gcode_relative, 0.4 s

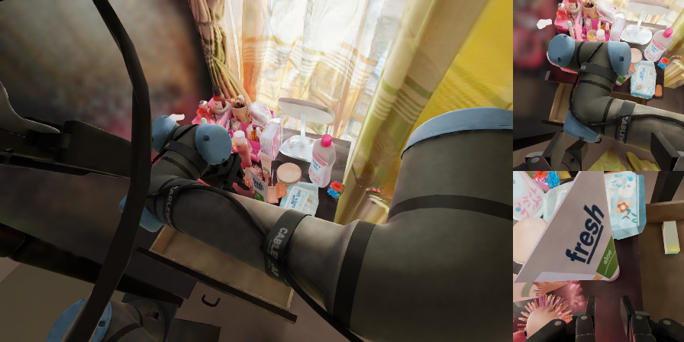R 393 174 92, 8 -45 -89, -97 18 -18, 30. L 174 211 512, 42 -1 -91, -2 -100 0, 88. Camera 57 11 696, 56 18 -81, 18 -98 -10

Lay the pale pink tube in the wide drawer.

T1 G91 G1 X106.5 Y-32.0 Z63.6 A4.3 B-3.0 C-3.0 S30.2
